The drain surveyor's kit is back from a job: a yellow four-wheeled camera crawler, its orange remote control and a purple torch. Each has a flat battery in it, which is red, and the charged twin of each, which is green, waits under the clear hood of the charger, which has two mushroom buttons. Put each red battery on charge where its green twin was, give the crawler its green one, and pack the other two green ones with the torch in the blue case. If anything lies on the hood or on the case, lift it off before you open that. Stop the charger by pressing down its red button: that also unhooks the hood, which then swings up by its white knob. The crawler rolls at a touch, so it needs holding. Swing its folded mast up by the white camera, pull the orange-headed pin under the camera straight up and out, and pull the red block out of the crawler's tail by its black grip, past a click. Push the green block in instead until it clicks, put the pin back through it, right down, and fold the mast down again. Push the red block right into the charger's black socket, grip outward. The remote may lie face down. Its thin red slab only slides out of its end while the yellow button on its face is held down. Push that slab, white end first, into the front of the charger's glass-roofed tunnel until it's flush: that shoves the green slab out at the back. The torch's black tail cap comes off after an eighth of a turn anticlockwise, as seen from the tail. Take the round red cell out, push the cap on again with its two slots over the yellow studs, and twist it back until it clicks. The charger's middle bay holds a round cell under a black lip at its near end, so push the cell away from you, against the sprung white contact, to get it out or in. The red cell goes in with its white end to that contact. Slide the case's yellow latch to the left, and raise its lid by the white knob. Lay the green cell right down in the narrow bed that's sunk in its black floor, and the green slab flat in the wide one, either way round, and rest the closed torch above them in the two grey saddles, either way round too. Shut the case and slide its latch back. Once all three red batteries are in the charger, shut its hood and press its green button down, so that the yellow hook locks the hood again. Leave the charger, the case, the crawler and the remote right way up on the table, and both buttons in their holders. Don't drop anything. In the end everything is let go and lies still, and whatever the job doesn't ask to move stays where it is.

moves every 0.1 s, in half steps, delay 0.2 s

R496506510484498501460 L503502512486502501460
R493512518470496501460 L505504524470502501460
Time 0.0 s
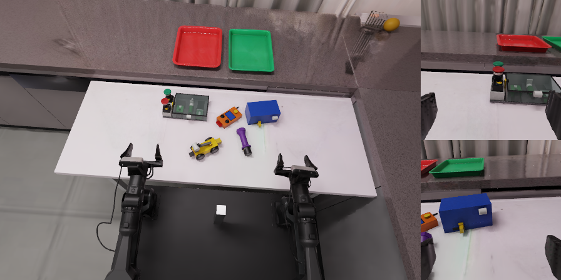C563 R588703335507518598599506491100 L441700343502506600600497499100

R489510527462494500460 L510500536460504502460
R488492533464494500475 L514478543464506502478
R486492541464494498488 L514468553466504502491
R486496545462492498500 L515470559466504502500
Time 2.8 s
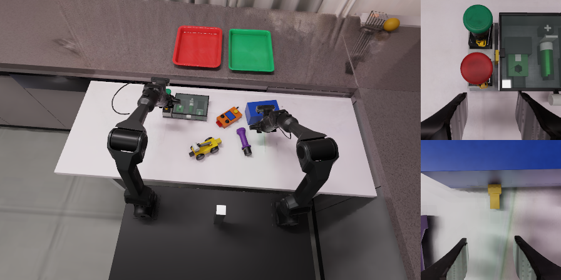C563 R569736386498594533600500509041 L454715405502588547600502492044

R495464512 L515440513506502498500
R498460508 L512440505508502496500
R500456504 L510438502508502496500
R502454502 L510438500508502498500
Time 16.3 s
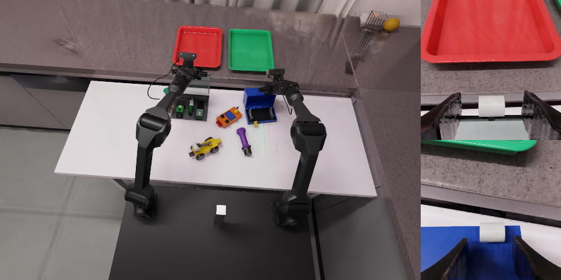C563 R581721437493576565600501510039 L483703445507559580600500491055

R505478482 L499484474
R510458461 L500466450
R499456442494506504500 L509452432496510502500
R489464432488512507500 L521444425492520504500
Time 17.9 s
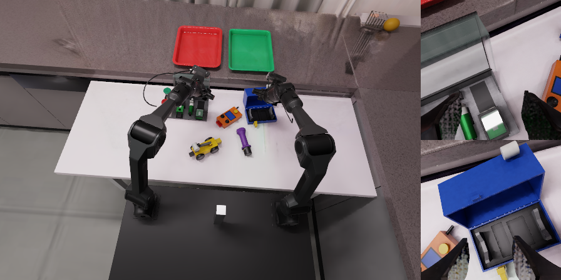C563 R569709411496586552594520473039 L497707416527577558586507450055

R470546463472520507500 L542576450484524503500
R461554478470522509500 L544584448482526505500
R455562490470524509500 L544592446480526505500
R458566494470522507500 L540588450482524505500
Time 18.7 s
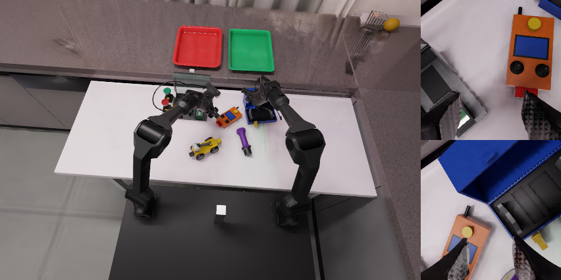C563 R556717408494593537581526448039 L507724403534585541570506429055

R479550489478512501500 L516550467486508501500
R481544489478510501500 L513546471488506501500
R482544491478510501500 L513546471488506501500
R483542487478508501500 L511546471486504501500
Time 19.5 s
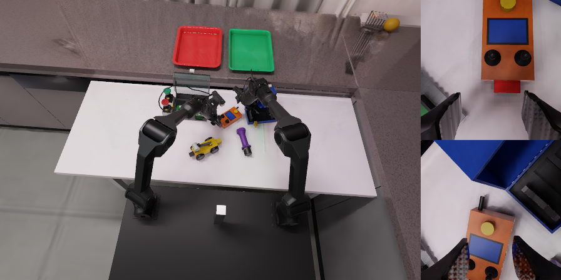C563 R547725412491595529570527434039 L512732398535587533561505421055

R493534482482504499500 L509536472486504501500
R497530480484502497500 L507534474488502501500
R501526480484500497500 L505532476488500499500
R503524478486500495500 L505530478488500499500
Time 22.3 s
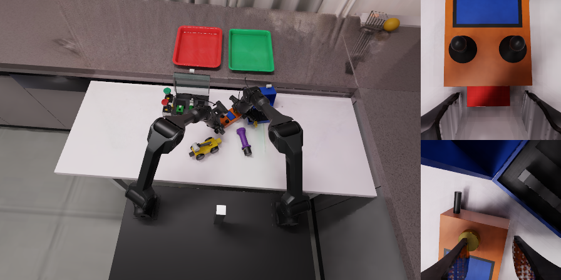C563 R545741410491598520568520430039 L517748395536590526559500420055

R502516498 L502496506
R502516498 L502494506
R502516498 L502494506
R502514498 L500496504
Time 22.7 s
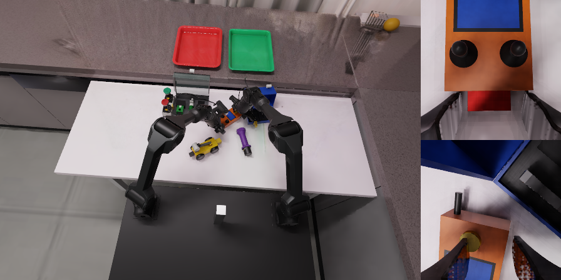C563 R545742410491597521568521430039 L517748396536589527560500420055

R502512498 L500496502
R502510498 L500496502
R500510498 L500496502
R502510498 L502496502
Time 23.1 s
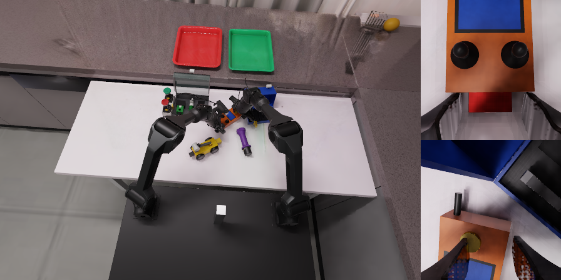C563 R544742410491597521568521430039 L517748396536589527560500420055

R502510498 L502496502
R502510498 L500496502
R502510496
R502510498
R502510498
R502510498 L500498502500500500460
R500510496 L500498502500500500460
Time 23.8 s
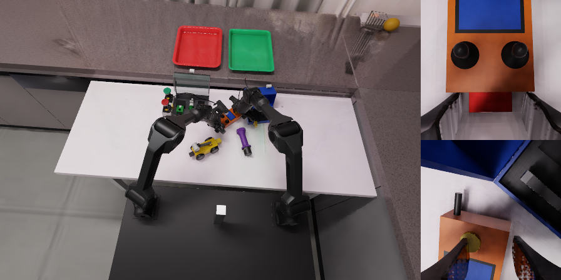C563 R544742410491597521568521430039 L517748396536589527560500420055

R502510496 L500498500500500500460
R502510496 L500500500500500500467
R502510496 L500500500500500500467
R502510496 L500500500500500500467
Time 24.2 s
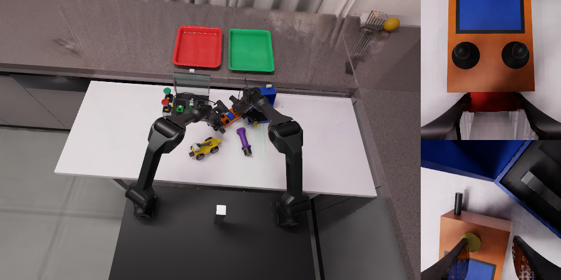C563 R544742411491597522568522430039 L517748396536589527560500420034

R502510496
R502510496
R502510496
R502510496
R502510496 L486500491
R502510496 L469500483
R502510496 L459502474
R502510496 L455504470
R502510496 L455504470
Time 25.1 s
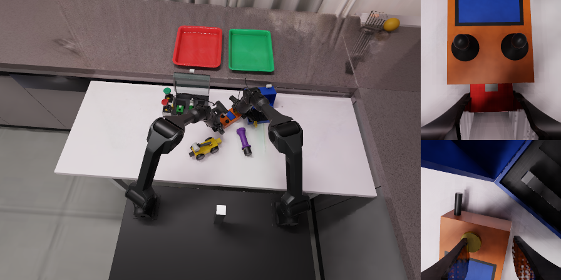C563 R544742411491597522568522430039 L515748395536590527559501419034

R502510496 L455504470
R502510496 L469504479
R502510496 L481502489
R502510496 L492502496
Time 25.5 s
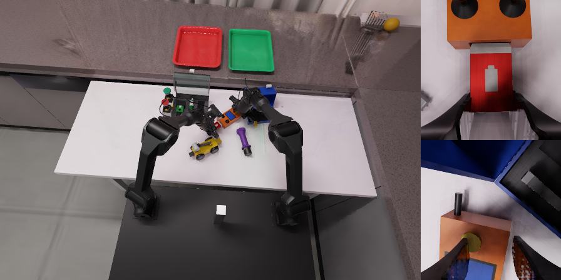C563 R544742411491597522568522430039 L509748390536589526559500419034

R502510496 L494502498
R502510496 L490474496
R502510496 L488444493
R502510496 L482442491498484500490
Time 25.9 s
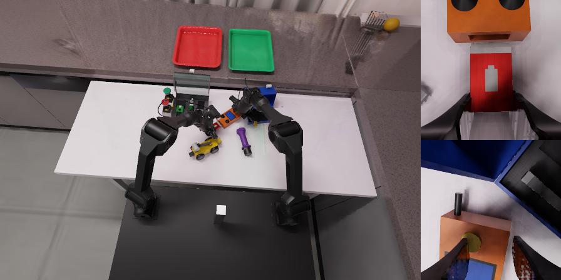C563 R544742411491597522568522430039 L508748389536589527559501419034

R502510496 L477456487496472500490
R502510496 L471480489494462500490
R502510496 L469500489494458500490
R500510496 L472508491496456500490
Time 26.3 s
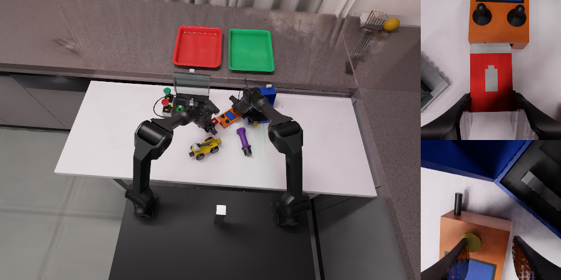C563 R544742411491597522568522430039 L505738389534588532566501425034

R502510496 L474508495498454500490
R502510496 L472506499500454500490
R502510496 L472506501502456500490
R502510496 L470508499502456500490
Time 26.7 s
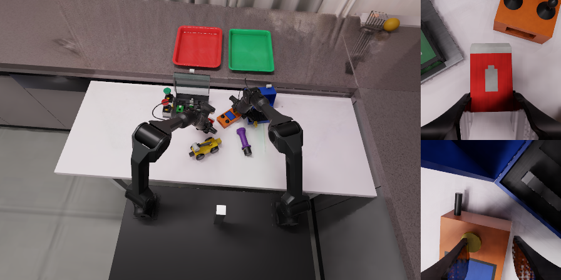C563 R544742411491597522568522430040 L500738388525590536583500445034

R502510496 L468512499502456500490
R502510496 L466514498500456500490
R502510496 L464516498500458500490
R502510496 L470524499500466500490
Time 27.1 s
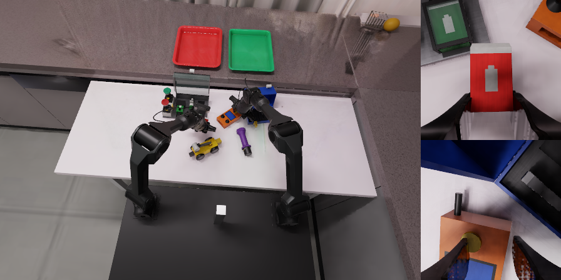C563 R544742411491597522568522430040 L495738387514590542595500469034

R502510496 L476530499500476502490
R502510496 L480534499498484504490
R502510496 L486534499498492506490
R502510496 L490536498496498506490
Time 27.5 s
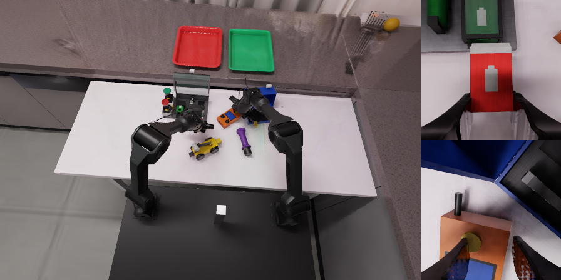C563 R544742411491597522568522430040 L491739388507589546599498489034

R502510496 L492536496496502506490
R502510496 L492538498498504506490
R502510496 L492538498498502506490
R500510496 L490538498496502508490
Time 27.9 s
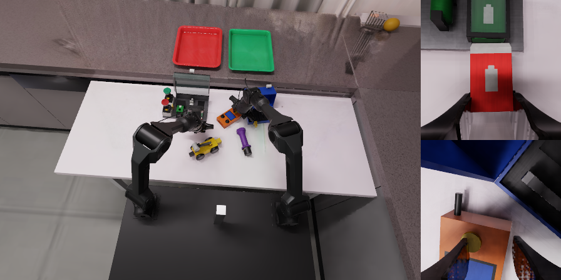C563 R544742411491597522568522430040 L491742389506589546600498492034

R502510496 L490532498496502508490
R502510496 L490526496496502506490
R502510496 L492520498498502506490
R502510496 L492518498498504506490
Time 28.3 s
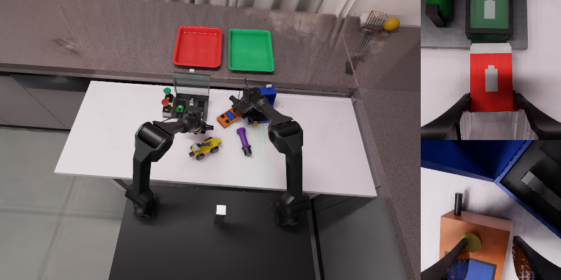C563 R544742411491597522568522430040 L491745389505589545600498492034

R502510496 L492518496498504506490
R502510496 L492518496498504506490
R502510496 L492516496498502506490
R502510496 L494512496
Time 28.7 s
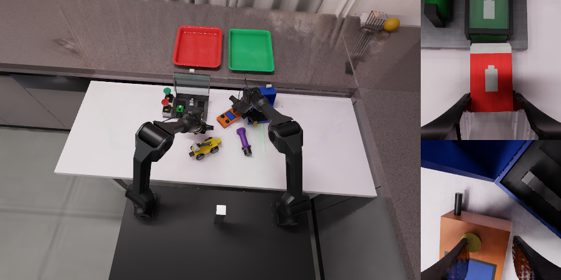C563 R544742411491597522568522430040 L491745389505589546600499492034

R502510496 L496506496
R502510496 L496502496
R502510496
R502510496
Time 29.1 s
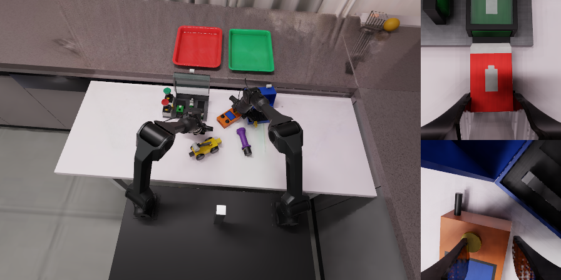C563 R544742411491597522568522430040 L490747389504589545600501491034

R502508496
R502510496
R502484496 L502500506502502500490
R502456494 L505500512
R524438493498502494500 L505500512
R544422494500502490500 L504498510
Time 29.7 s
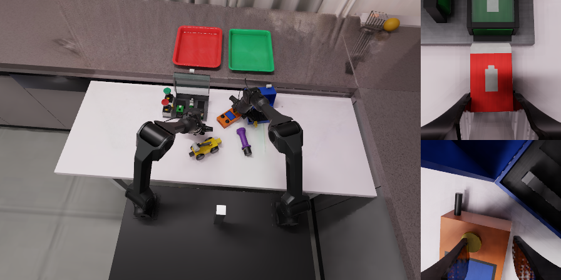C563 R544742411491597522568522430040 L490747389503589545600501491034

R544426496504502490500 L506496510
R560426505507504488500 L507496514
R576432504509504486500 L507496520
R586438500507504482500 L507496522
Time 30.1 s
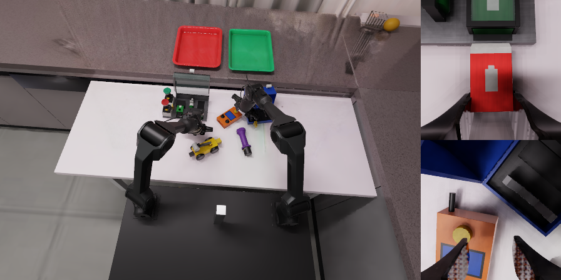C563 R548736409495598519569517430040 L490748389503589545600501491034

R594448498507504480500 L507494526
R596456496507502480500 L507494530
R596462496505502480500 L508494536
R598468497507502480500 L506496538
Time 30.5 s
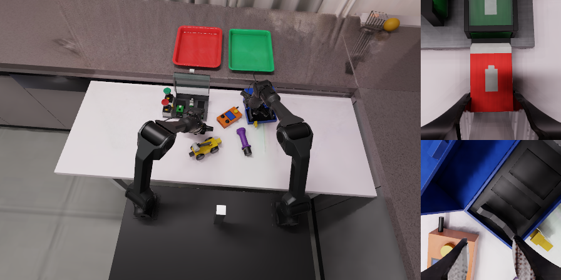C563 R560729409503598522569514429040 L490748390503589545599502490034

R600472499507502480500 L505496532
R598474501509502480500 L505496530
R598474503509502480500 L505496530502500498490
R598476503509502480500 L505496530
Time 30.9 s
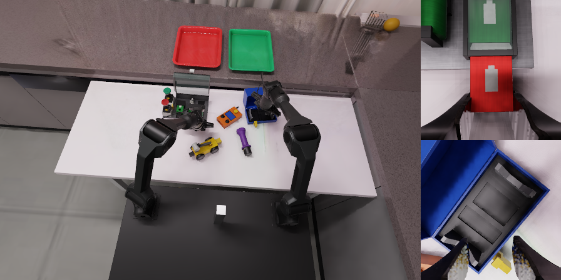C563 R575728407512597522569508428040 L491747395503589545599501490034

R592476504509502480500 L505496528
R570476505509502484500 L505496522
R558476505507500486500 L503496514
R554476505507500488500 L502498508
